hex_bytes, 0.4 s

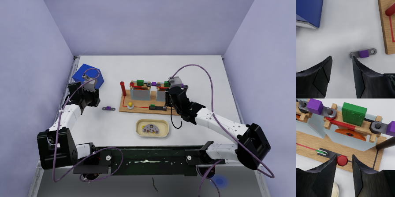R 120 784 471, -21 50 84, 97 3 23, 27. L -308 844 487, 19 68 71, 97 -2 -24, 39. Camera 942, 0 86 50, 100 0 0

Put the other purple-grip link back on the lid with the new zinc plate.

7FC8048027FA7F67F4B0377CA418128AC7B176688D
